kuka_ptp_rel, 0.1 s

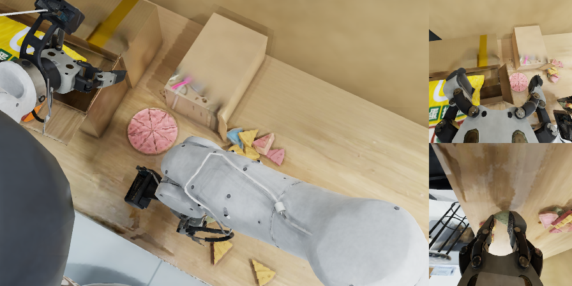R joints 10 -84 -41 -90 -5 -8 52, 336 -23 36, 0 0 -100, 100 8 0, 29. L joints 88 -59 -82 -126 63 17 -56, 465 253 215, 82 -10 -56, -12 -99 0, 120. Camera 154 -152 965, 33 18 -93, 48 -88 0

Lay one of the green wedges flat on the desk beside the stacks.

R: PTP_REL {A1 -0.68, A2 -0.24, A3 0.79, A4 -0.19, A5 1.87, A6 4.02, A7 0.80}
R: GRIP(18.4)
